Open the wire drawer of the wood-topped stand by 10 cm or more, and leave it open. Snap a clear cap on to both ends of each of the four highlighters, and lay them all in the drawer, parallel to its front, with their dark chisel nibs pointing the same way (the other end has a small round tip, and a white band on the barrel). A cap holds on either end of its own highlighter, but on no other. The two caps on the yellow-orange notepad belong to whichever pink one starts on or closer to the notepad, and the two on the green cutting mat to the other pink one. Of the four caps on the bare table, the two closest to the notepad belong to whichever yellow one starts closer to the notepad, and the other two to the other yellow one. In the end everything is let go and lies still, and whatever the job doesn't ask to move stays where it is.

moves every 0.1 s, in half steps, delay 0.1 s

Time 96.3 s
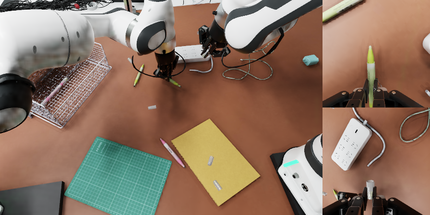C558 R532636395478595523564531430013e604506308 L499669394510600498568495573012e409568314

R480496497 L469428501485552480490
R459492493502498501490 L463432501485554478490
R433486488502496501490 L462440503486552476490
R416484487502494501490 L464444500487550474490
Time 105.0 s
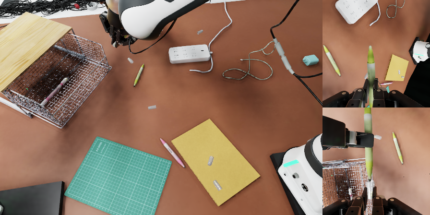C558 R454618392466591523576541449013e572518323 L466618409554571454559429461012e373554336

R504502508 L501496498
R503502505 L503496500
R503502505 L503496500
R504502508 L503496500
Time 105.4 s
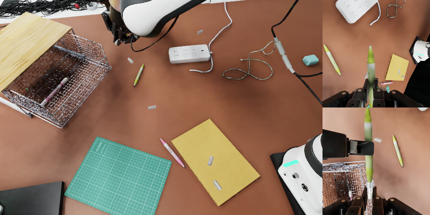C558 R455618394467591523576541449013e572518323 L466618409554571454559430461012e373554335

R505502509 L503496500
R509502512 L504496498
R510502513 L504496498
R510502513 L504496498
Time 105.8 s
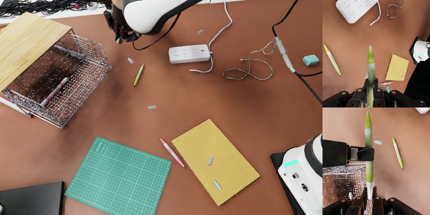C558 R456618396467591523576540449013e572518324 L466618409554571454559430461012e373554335

R510502516 L504496498
R514502521 L502496494
R517502524 L500496490
R515502522 L499496489
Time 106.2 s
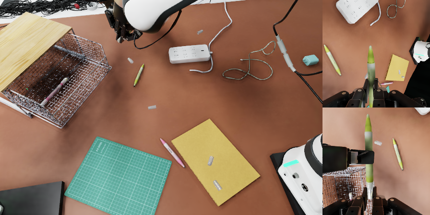C558 R457618397466591522576540449013e573518324 L466618409554571455559430461012e373553335

R517504524 L495496481
R519504528 L490496474
R519504528 L490498474
R522504530 L488498470
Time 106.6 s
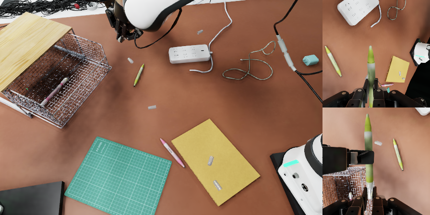C558 R457618398466591522576541450013e573518325 L466618410555571456560430461012e373552335

R524504534 L486498466496504499490
R526504535 L486498466494504498490
R526504535 L486498466494506498490
R526504535 L486498469494506498490
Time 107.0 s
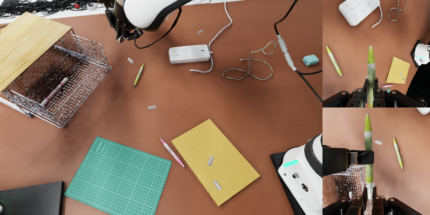C558 R457618397465591521576541450013e573518325 L466618410555572458561431461012e372550334

R526504538 L486498469494508498490
R526504538 L488498470494508498490
R526504538 L488498470494508498490
R526504538 L488498470494508498490
R526504538 L488498470494506498490
R529504544 L484498465494506498490
R534504547 L481498460494508498490
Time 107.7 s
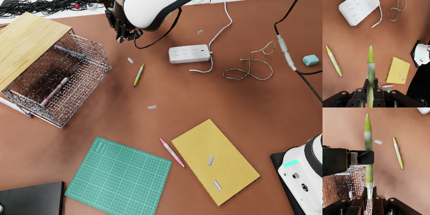C558 R457618397465591521576541450013e573518325 L466618409555572458561431461012e372549333

R534504547 L481498460493508499490
R537504553 L478498454493508499490
R541504558504504498490 L474498449493508499490
R541504558504504498490 L474498449491510498490
